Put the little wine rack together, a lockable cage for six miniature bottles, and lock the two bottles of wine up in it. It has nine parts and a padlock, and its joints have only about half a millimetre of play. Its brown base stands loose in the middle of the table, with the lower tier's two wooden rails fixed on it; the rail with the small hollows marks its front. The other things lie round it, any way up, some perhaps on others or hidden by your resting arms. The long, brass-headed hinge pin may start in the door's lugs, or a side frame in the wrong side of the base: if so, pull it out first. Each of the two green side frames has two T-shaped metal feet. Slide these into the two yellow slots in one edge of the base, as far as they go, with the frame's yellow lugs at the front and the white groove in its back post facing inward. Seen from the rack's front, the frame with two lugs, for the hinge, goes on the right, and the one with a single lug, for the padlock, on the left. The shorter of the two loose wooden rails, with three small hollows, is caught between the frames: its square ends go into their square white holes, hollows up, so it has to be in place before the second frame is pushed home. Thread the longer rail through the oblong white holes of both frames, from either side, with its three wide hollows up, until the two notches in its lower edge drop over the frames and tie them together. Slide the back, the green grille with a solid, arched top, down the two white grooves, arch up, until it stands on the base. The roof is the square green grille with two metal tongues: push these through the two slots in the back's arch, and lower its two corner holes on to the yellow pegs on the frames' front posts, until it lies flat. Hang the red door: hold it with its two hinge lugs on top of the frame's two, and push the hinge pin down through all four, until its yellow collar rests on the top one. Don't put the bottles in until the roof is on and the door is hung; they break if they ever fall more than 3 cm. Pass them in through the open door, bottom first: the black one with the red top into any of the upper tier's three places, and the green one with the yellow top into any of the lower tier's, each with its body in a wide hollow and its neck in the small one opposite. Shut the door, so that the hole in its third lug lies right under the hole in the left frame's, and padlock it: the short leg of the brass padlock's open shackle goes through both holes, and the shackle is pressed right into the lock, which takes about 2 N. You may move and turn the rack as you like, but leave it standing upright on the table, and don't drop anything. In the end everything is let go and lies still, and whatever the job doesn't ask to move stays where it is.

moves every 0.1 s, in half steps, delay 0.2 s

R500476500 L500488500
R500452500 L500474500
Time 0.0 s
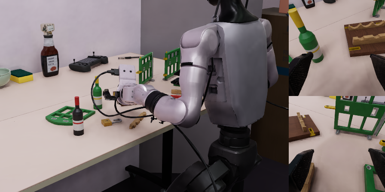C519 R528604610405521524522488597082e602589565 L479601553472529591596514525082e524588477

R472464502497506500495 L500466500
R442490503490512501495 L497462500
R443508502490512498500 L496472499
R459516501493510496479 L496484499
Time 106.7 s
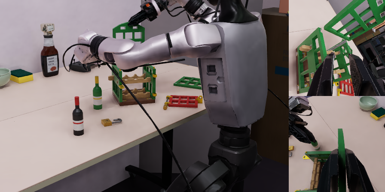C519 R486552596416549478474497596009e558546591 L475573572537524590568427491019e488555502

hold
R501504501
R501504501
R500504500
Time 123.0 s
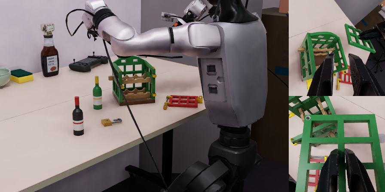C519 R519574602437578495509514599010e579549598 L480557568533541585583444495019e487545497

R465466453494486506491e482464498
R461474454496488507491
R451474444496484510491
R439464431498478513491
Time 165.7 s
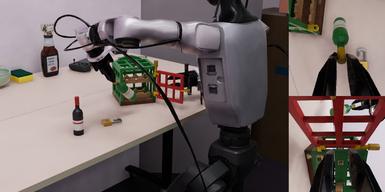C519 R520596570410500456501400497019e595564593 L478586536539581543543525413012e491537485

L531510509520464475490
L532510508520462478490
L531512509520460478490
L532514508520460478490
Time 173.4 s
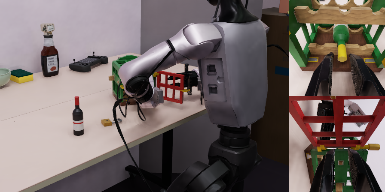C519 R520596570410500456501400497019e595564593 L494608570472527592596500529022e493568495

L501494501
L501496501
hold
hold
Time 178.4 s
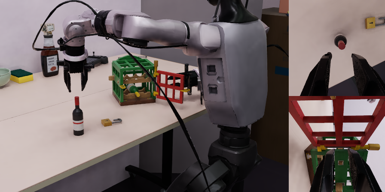C519 R520596570410500456501400497019e595564593 L454583504493597525596500527028e496534476

hold
L500512503
L498524507
L500528508
L500524508
L498518507
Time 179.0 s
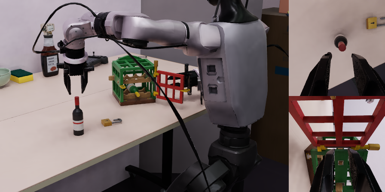C519 R520596570410500456501400497019e595564593 L454586504493597525596500527028e496534476

L498518507
L500512503
L499512501
L500512503
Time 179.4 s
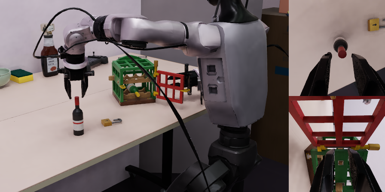C519 R520596570410500456501400497019e595564593 L454589505493597525596500527028e495535477

L500516503
L500510503
L500504503
L500500500503500500472
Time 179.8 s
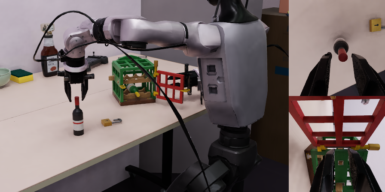C519 R520596570410500456501400497019e595564593 L454591506493597525596500527028e495536477

L500500500503500500472
L500500500501500501486
L500500500500500500489
L501500499500500500489
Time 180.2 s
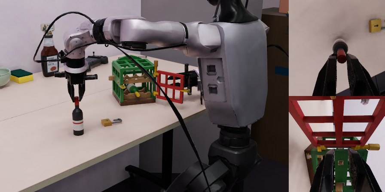C519 R520596570410500456501400497019e595564593 L454591506493596526596500527012e495536477

L501500499500500500489
hold
hold
hold
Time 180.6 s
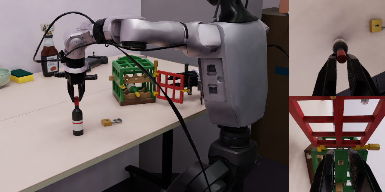C519 R520596570410500456501400497019e595564593 L454591506493596525596500527012e495536477

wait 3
L500482503501502501490
L501464504504504504490
L504466516510510516490
L504478524515514527490
L509488538524520530490
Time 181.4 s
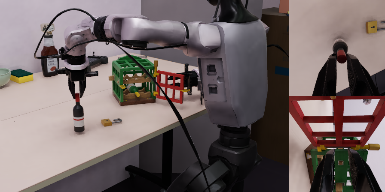C519 R520596570410500456501400497019e595564593 L454587506490596527597503525012e497534475

L512490550526524530490
L512488547526526533490
L515492541525524532490
L515492538525524532490
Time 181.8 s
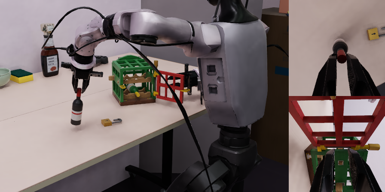C519 R520596570410500456501400497019e595564593 L456586511477588541597519515012e502531470

L518492539525524532490
L518492533525522532490
L521492530523524533490
L521494527522524534490
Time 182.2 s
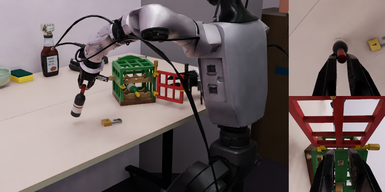C519 R520596570410500456501400497019e595564593 L458585517467576557593535507012e507529467

L522494523522524534490
L525496520522524534490
L527496519521524533490
L532496519521524533490
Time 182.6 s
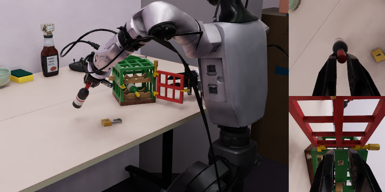C519 R520596570410500456501400497019e595564593 L461583521461559570584554501012e508528466

L534498518519524531490
L535500513519524531490
L537500512518524533490
L542502512518524533490
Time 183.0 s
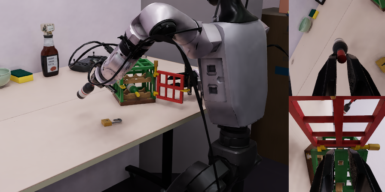C519 R520596570410500456501400497019e595564593 L465582524461541582571570498012e507530467

L546502511516524531490
L554506509516526531490
L559506510515526533490
L568510510515526533490
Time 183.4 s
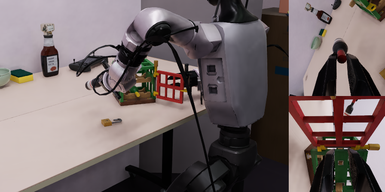C519 R520596570410500456501400497019e595564593 L472581527467523591554584499012e503533468

L573510513515524533490
L583512520515526530490
L586512523514526529490
L565508515510518521490
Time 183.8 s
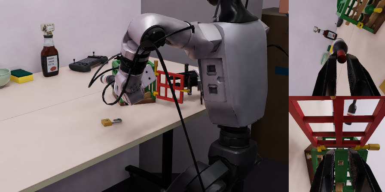C519 R520596570410500456501400497019e595564593 L483583530478508597536593500012e500537470

L559510515508516517490
L556516515507514516490
L561518517507516513490
L551514512505512511490
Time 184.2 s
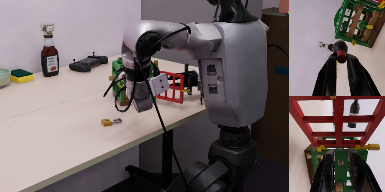C519 R520596570410500456501400497019e595564593 L494585534488501599524597502012e498541472

L538508508506510509490
L528510512503506506490
L521510513503506503490e500522500
L518510513e501520499
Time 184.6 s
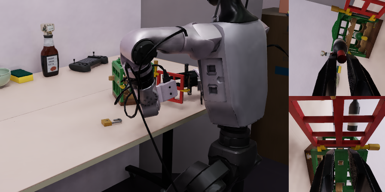C519 R520596570410500456501400497019e595564593 L499587537493497600517598504012e496546473

L515504516503506503490
L514500517504506504490
L515506513
L514506512
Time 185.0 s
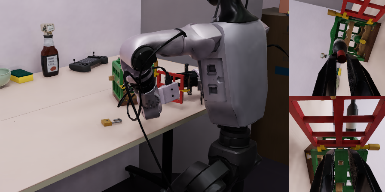C519 R520596570410500456501400497019e595564593 L501589540495496600517598505012e496550474

L513504507
L510502502
L508502500
L510500499
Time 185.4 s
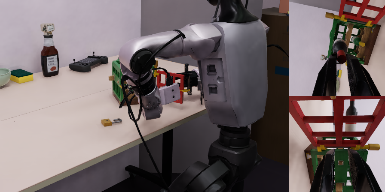C519 R520596570410500456501400497019e595564593 L502589541495496600515599505012e495551475

L510500499
L510500499
L508500500
L507500499
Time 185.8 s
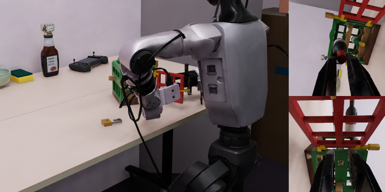C519 R520596570410500456501400497019e595564593 L502589541495496600516599505012e495551475

L506502500
hold
hold
hold
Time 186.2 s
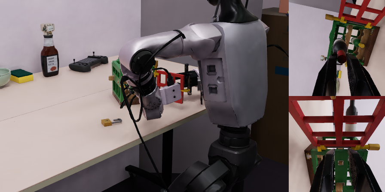C519 R520596570410500456501400497019e595564593 L503589541496496600516599505012e495552475

hold
L500500506
L498500513500500503490
L494500525
L487498535
L481496546
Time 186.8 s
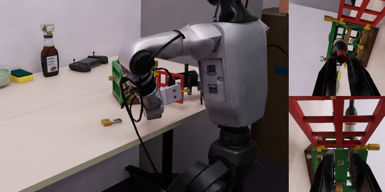C519 R520596570410500456501400497019e595564593 L504590543497496600516599504012e495552476

L475498552
L474498556
L472498555497498500490
L471496556496498499490
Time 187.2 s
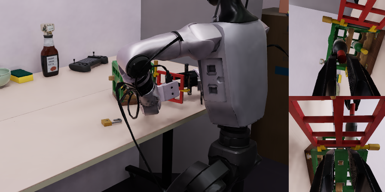C519 R520596570410500456501400497019e595564593 L502589552498496600516599504012e493554480

L472494557493498498490
L474494559493496498490
L472492557493496498490
L477494539496496499490
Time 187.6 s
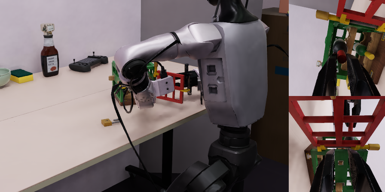C519 R520596570410500456501400497019e595564593 L499590561499500600517599500012e491556485

L477496534
L480498534
L481498529
L481500524
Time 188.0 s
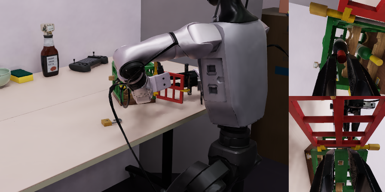C519 R520596570410500456501400497019e595564593 L497590567498502600518598498012e490557488

L481502521
L483502519
L487504515504496501490
L491506511510498502490
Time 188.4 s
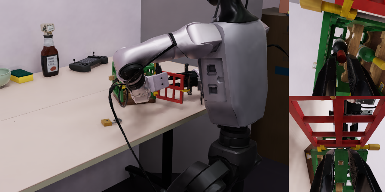C519 R520596570410500456501400497019e595564593 L495591570497502600517598498012e490559491

L493504507511498503490
L493502507510500504490
L494504506507500504490
L494502506
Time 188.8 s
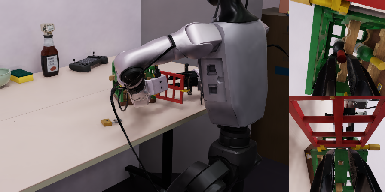C519 R520596570410500456501400497019e595564593 L495593571496498600517599503012e491561493

L496500504
L496498504
L496498504
L496498504
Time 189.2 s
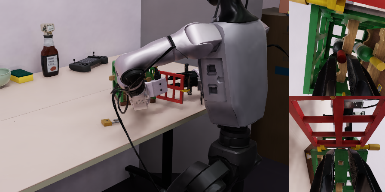C519 R520596570410500456501400497019e595564593 L494594571497496600516599505012e491563493

L496498504
L496498504
L496498504
L497498503
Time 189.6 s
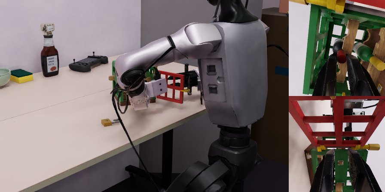C519 R520596570410500456501400497019e595564593 L494594571497496600516599505012e491563493

L497498503
hold
hold
hold
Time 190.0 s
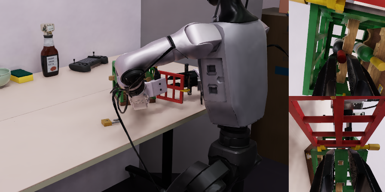C519 R520596570410500456501400497019e595564593 L494594571497496600516599504012e491563493

hold
L500498500500500500514
L500496500503500500510
L501496499503500500507
L501494499
hold
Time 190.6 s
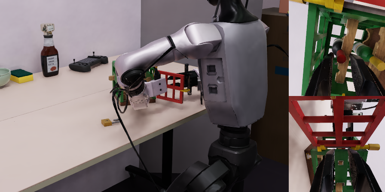C519 R520596570410500456501400497019e595564593 L494594572497496600515599504022e491563494

hold
hold
hold
hold
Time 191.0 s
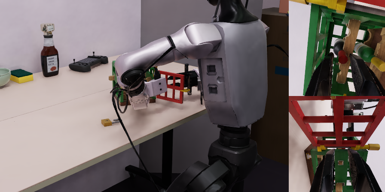C519 R520596570410500456501400497019e595563593 L494593572497495600516599505022e491562493

hold
R506500500506488494500 L500502475
R511498503513474490500 L501502452
R518502499517464486500 L501490449
R523506492516462482500 L504478460
R523508489516464482494 L496456467
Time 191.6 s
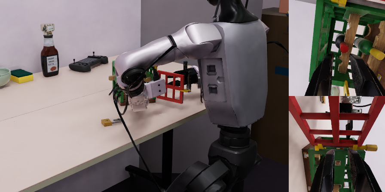C519 R521595571416506446498400491019e593560594 L493593565495495600515599506022e491559489

R520508489516466482494 L491440473
R516508493512478486500 L495454483
R514508492510480487495 L495452486500504494500
R511506492510478487495 L488444481
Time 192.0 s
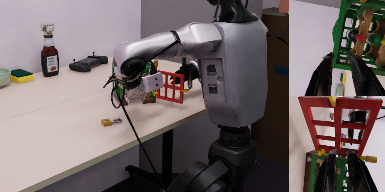C519 R524595569430519431492402481014e590556596 L490583560496495600513599506022e491551483

R510506493513478487500 L481436477
R510506493512480489493 L485440479
R511506495510482490493 L486448483
R507504496509484492500 L488454484
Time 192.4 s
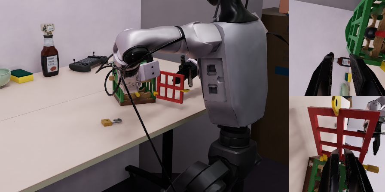C519 R526595567440528425489404474000e587554597 L487573556497495600514599506022e494543478

R506504497509488492500 L489464488
R504504499507490493500 L490472490
R504504499506492494500 L490478493
R501504501503496497500 L490486496
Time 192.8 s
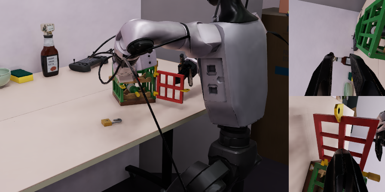C519 R527595566448533421488406468000e584553597 L485565553498495600515599506022e497538474

R506502497507486493500 L492494497
R509502492514476489500 L493500498
R509504494513480490500 L493500498
R513508496512484489500 L492500500
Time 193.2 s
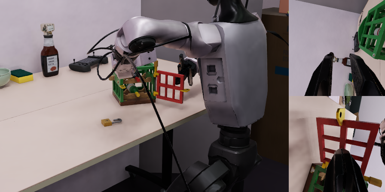C519 R527595565457538418488408463000e582552597 L485563553498494600516599506022e497537473

R513508496513482487500 L490500498
R513506493516478488500 L493500498
R510506499510488490500
R506506503506496494500
